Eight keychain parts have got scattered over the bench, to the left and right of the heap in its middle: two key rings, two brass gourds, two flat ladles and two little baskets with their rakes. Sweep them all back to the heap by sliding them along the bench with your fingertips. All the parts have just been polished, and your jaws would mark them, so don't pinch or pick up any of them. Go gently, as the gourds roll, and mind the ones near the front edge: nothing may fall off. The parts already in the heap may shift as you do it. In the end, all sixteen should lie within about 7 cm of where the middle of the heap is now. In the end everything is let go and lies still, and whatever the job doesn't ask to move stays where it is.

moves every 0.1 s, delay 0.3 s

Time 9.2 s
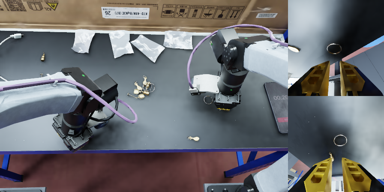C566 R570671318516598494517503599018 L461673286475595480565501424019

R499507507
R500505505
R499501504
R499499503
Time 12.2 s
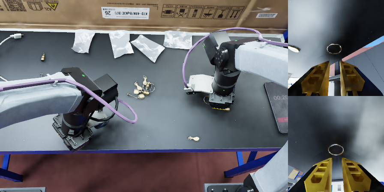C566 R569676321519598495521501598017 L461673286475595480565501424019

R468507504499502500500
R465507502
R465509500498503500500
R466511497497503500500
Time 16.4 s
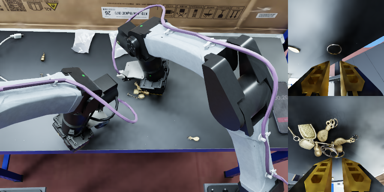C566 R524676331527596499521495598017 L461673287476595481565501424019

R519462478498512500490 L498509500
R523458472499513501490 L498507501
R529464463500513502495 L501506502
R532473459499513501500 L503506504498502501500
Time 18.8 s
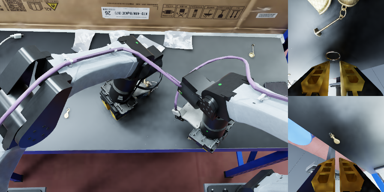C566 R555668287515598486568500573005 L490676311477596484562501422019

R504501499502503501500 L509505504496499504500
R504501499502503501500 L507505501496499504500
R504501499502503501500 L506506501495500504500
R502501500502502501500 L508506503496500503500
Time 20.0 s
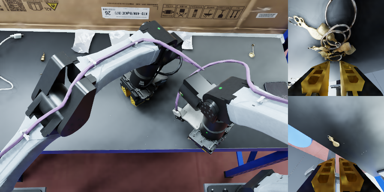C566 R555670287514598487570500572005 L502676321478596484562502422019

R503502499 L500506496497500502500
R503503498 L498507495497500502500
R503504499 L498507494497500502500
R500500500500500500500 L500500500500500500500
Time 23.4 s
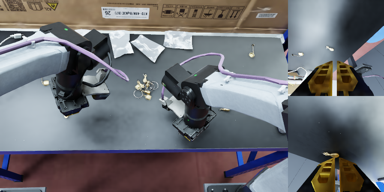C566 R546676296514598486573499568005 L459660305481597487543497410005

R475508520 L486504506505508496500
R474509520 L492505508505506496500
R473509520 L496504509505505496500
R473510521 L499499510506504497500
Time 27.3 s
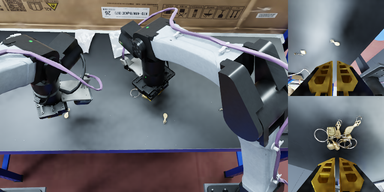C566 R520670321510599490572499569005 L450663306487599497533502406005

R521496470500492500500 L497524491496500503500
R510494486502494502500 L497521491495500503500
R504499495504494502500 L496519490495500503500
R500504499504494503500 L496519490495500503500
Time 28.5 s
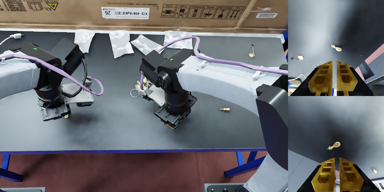C566 R534673303514598486566501575005 L451668307488599500533504406005

R500501501502496500500 L495516488495500503500
R500499502502496500500 L495516488494500503500
R500498501501496499500 L495515488494500503500
R501498501501496499500 L495514488494500504500
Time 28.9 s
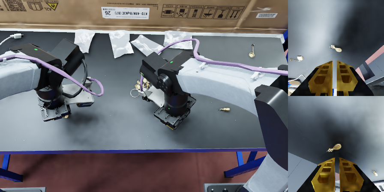C566 R534674303513598488565501576005 L451669307488599500533504406005

R501497500501497499500 L496512489495500503500
R501497500501497499500 L497506494497500502500
R501497500501497499500 L499502497
R502497501
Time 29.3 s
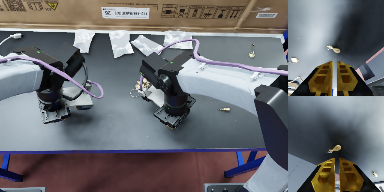C566 R533675303512599488564501577005 L450671306487599497533502406005

R502497501
R501498501
R501498500
R500498500
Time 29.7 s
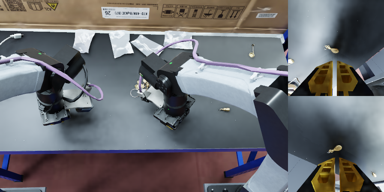C566 R533675303513599489562501578005 L449673305486599495533500406005

R500498500
R500498500
R500498500
R500498500
R500498500
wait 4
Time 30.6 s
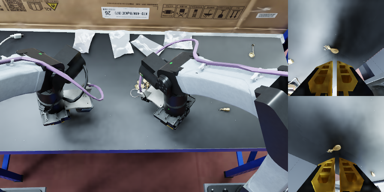C566 R533674303513599490562500579005 L449673304486599495533500406005

R500503500
R500508500
R500511500500499500500
R500515501
R501517501
R500517501
R497518503
R494518505
R488520508
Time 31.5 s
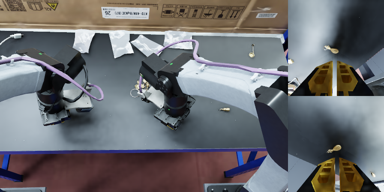C566 R534675303513599490561500579005 L449673304486599495533500406005

R483520511
R475519516
R470519518500501501500
R468521519500504501500
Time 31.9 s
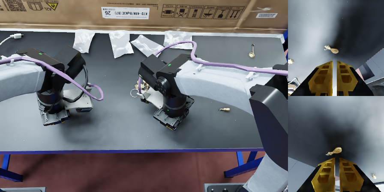C566 R533676303514598489561500579005 L449673304486599495533500406005

R466519520500506501500
R467521519500508501500
R467520519500508501500
R470520517499508501500
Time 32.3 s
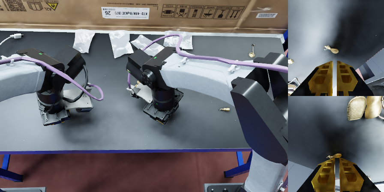C566 R526676308516598489560499580005 L449673304486599495533500406005

R474519514498508501500
R480518510498508500500
R484520506497507500500
R487520504496506500500
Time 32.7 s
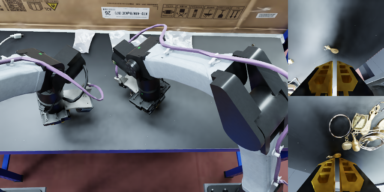C566 R517676315514599492563497577005 L449673304486599495533500406005

R489521502496505500500
R489522502496505500500
R491522501496504500500
R490522501496504500500
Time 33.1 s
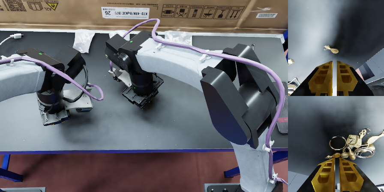C566 R513676319513599492566497575005 L449673304486599495533500406005

R489522502497504500500
R489522502497504500500
R491522500497503500500
R494523498496503500500
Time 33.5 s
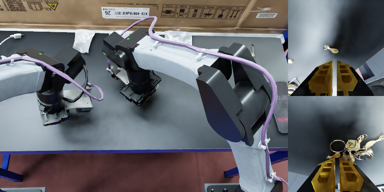C566 R511676320513599492567497574005 L449673304485599495533500406005

R495523498496503500500
R495523497496503500500
R500500500500500500500
hold
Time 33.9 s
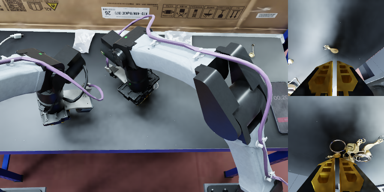C566 R510676321513599492568497574005 L449673304485599495533500406005

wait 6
R499496500 L502504500
R500491500500498500500 L504508501500502500500
R500484500500497500500 L505510501
R501476500500495500500 L506511503501502499500
R505468499499494500500 L505508505503502499500
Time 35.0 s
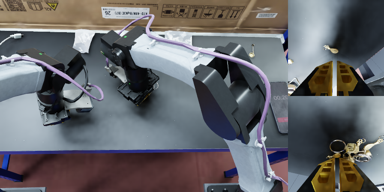C566 R510676321514599491568497573005 L449673304485599495533500406005

R508460500500493501500 L504506506503501498500
R518459499500493501500 L507505508503501498500
R528462498500493501500 L509505509503501498500
R539474495499493500500 L515505511503501498500
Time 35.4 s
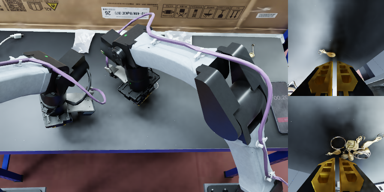C566 R510674320514599491565498576005 L450675303484598492531498405005

R549486494498494498500 L520505515504500498500
R552493495498494497500 L528505518504499497500
R548496499500493498500 L533505520504499496500
R544497503502492500500 L537503521504499495500
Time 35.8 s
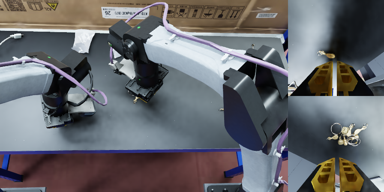C566 R514664319511599493560499580005 L450676303482598492530498405005

R543497506504492501500 L539504520503498495500
R543498507504492501500 L540503519503498494500
R543498506504491501500 L539503517502498494500
R543498506504491501500 L538502515502498494500
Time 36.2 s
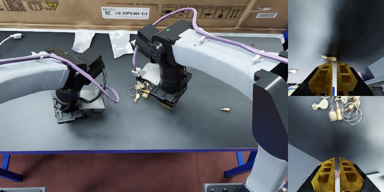C566 R532664314514598488556502583005 L457676307479598493529500404005

R543498506504491500500 L537502514501498495500
R544498506504491500500 L536501514500498495500
R544498506504491500500 L535500513500498496500
R545498504504491499500 L533501513500497496500
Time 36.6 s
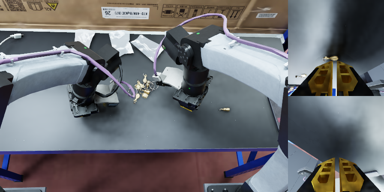C566 R545664313514598489551503586005 L467676312480598496529501404005

R545499504504490499500 L532501511499498497500
R544499504503490499500 L531502511499498498500
R543500504503490499500 L531501511499498498500
R540500504503490499500 L530502510498498498500
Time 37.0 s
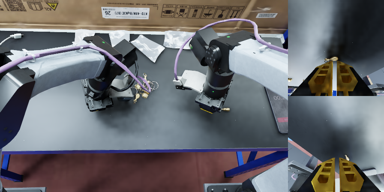C566 R559664312513599490546503589005 L476676316482598497529502404005

R537501503503490499500 L530503510498498498500
R532502504503490498500 L529503510498498498500
R529503504502491498500 L529504509498498498500
R523506505502492498500 L528503508498498498500
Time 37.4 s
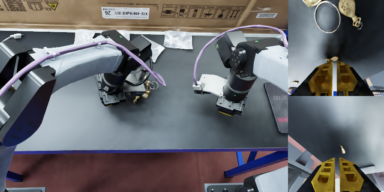C566 R570665311513599491541503591005 L484676320482598497529503404005

R518507505502494498500 L525504506498499498500
R514507505503495498500 L521505505
R511506506503497498500 L517505503
R510506506502498498500 L515506503498498498500
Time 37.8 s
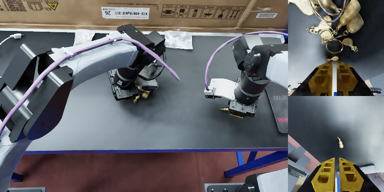C566 R578667310513599492534503594005 L493676324482598497529503404005

R509505506502499498500 L514506502
R509506505 L514506502
R509507503 L512505502
R508506503 L513505502
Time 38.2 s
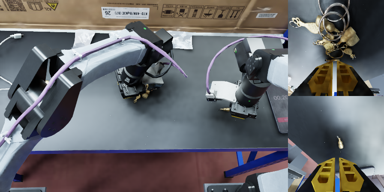C566 R580669310513599494530502595005 L497676326482598497530502405005

R508505503 L513505503
R508506503 L512505502
R508506502 L510505501
R508507501 L507506499
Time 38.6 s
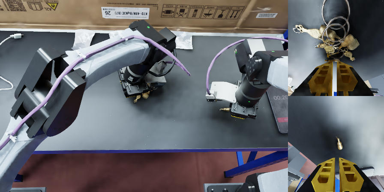C566 R580670311513599495530501596005 L499676327482598496530502405005

R508508501 L507506499
R509509501 L507506499
R500500500500500500500 L500500500500500500500
R500500500
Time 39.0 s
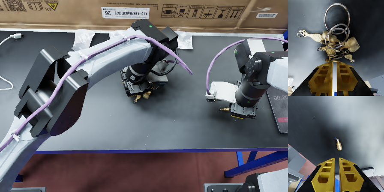C566 R580671311513599496529500596005 L500676328482598496530502405005

hold
R502499500
R502499500
R502499500
R502499500
hold
R502503501500501498500 L500495500500502500500
R503508502499501497500 L500489500500503500500
R505512503499502497500 L499479501500505499500
R507516503499503497500 L499471502500508499500
R508519503499504497500 L493463504500510499500
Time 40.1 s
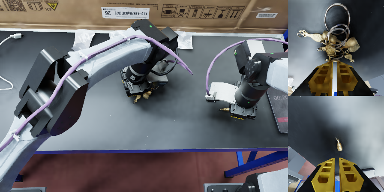C566 R580671311513599496529500596005 L500676328482598496530502405005

R508519504500504498500 L487456506501511499500
R508518504500504498500 L475457510501511499500
R507517504500505498500 L466454516502511497500
R506515503500504498500 L456457522503511496500
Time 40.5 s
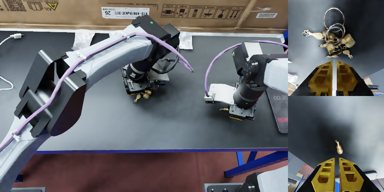C566 R580674311514599495530501596005 L500672327481598496525501403005

R505512502500503498500 L449465524503511497500
R501509502499503498500 L450475525504512497500
R498507503499503497500 L455481526505513497500
R491505505499503497500 L458482528506514496500
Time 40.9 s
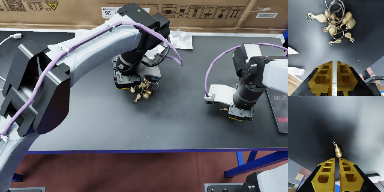C566 R581676311514599495531501595004 L492665329482598494516497401005

R485504508499503497500 L459481530508514496500
R477504510499502497500 L457479531508514496500
R471504510499503498500 L456479530508514496500
R468504509498503498500 L455479530508514496500
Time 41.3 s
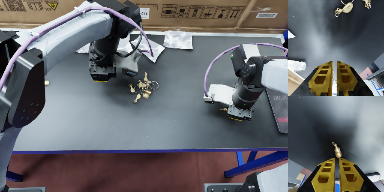C566 R581676311516599495532500595004 L477664333482598492508493401005

R467504508498504499500 L454481529508514497500
R466505506497504499500 L454480528508514497500
R466505505497505499500 L455480528508515498500
R465505504496505499500 L454479527508515498500
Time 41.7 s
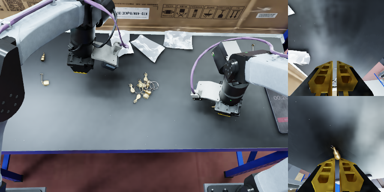C566 R572676315519598497531497595004 L464663339484599493499493400005

R465506503496505499500 L453479526508514498500
R466508501496504499500 L453478525507514499500
R466509500495504499500 L453478525507514499500
R466509500495504499500 L457478524507514499500
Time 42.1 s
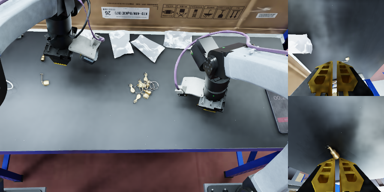C566 R562676318520598497531496595004 L450663345487599495488494401005

R464508501495504499500 L460477525508514499500
R464510500496504500500 L465478525508514499500
R464511500496504500500 L469481523508513500500
R464511500496504500500 L474486519507512500500
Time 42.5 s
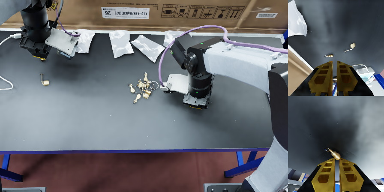C566 R552676320522597497531496595004 L437662349488599495479493403005

R464512501495504499500 L478492517506510500500
R463514501495504500500 L484494515506507500500
R464513501495504499500 L488495513506505500500
R474513498496503500500 L492495512505504500500
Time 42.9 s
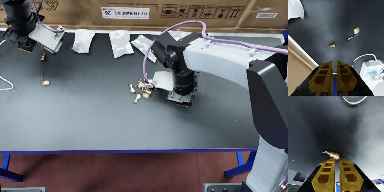C566 R542676322523597497531496595004 L429660353489599498469495405005

R475511498496503500500 L493494510505503500500
R478513497496503500500 L493494509504502500500
R477515499496503499500 L493493509504501500500
R483515497496502499500 L493494508504501500500
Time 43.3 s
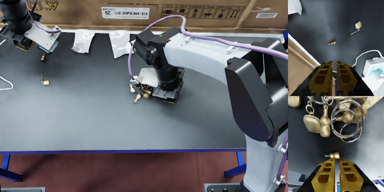C566 R533676323523597496532496595004 L427660354489599500465496406005

R486516496495502499500 L494493508504500500500
R487518496496502499500 L495493508504500500500
R485518496496502499500 L495493507504500500500
R483517497496501500500 L496493507504500500500
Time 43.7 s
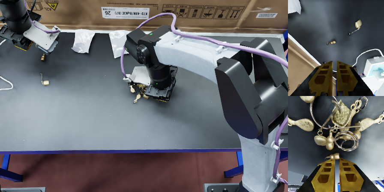C566 R528676324523597496533496594004 L427660355489599500464496407005

R484517497496501500500 L497494506503500500500
R485517497496501500500 L497493505503500500500
R485517497497502500500 L497493504
R486517496497502500500 L498494503
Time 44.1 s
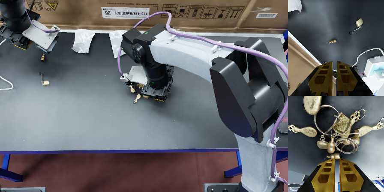C566 R526676325524597495533497594004 L426660355489599501464497407005

R488517496497502500500 L499495502
R491517496497501500500 L500495502
R492517496497501500500 L500496501
R492517496497501500500 L500496501
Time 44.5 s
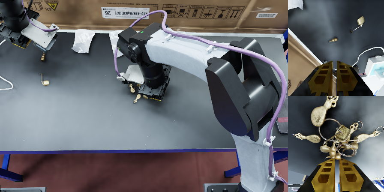C566 R523676325524597495533497594004 L425659356489599503464498407005

R500500500500500500500 L500500500500500500500
hold
hold
hold
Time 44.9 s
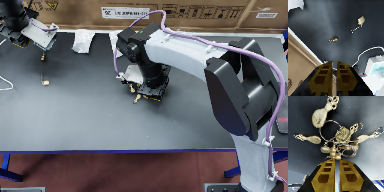C566 R523676325524597495534497594004 L425659356489599503464499407005

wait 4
L499506500
L499512499
L498522498
L498529495
L498529494
L498526496
L499525496
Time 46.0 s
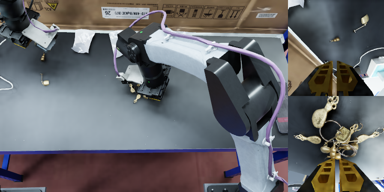C566 R523676325524597495534497594004 L425661357489599504464500407005

L499524496
L499523495498500500500
L499523494
L499524492497500501500
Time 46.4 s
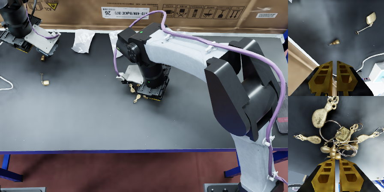C566 R523676325524597495534497594004 L425666357489599506464501407005

L499524492497500501500
L499523493497500501500
L499520493496500501500
L499517493496500501500
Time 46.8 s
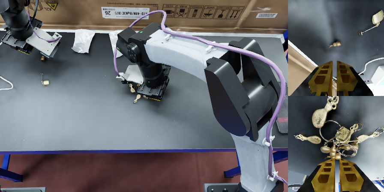C566 R523676325524597495534497594004 L425669357489599507464503407005

L499517491495500501500
L499517491495500501500
L499517491495500501500
L499517491495500501500
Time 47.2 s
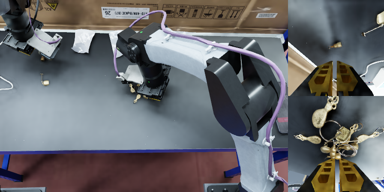C566 R523676325524597495534497594004 L425670358490599508464504407005

L499515491495500501500
L499510493497500501500
L499504497
hold
L500498501
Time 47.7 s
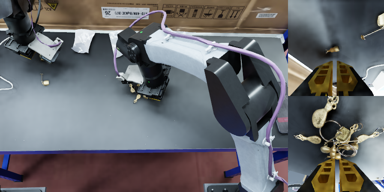C566 R523676325524597495534497594004 L425674356489599504464500407005

L500498501
L500498501
L500498501
L500498501
L500498501
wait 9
R500495500 L503501499500499500500
R499490500500498500500 L505505498500498500500
R500482500501497500500 L507507498500497500500
R501474501501495500500 L508509498500496500500
R505466503502494500500 L508509498500496500500
R510459504502493500500 L507510497
